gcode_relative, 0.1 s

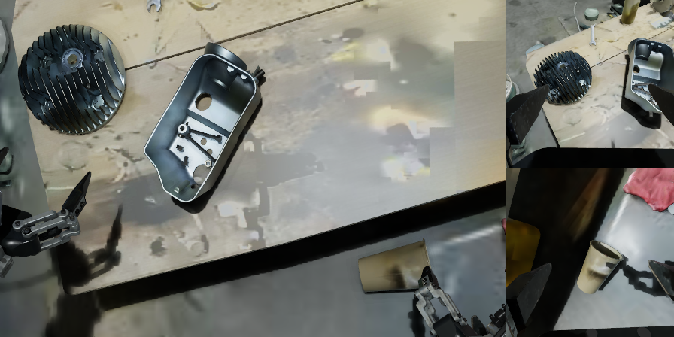R 388 -129 166, 52 4 -85, -64 -65 -42, 101. L 534 335 388, 78 -20 -60, -26 -97 -1, 101. Camera 449 -1 1067, 11 15 -98, 2 -99 -15

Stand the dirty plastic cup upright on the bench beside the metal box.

T1 G91 G1 X0.2 Y9.5 Z-9.3 A1.1 B2.9 C-3.4 S101.4
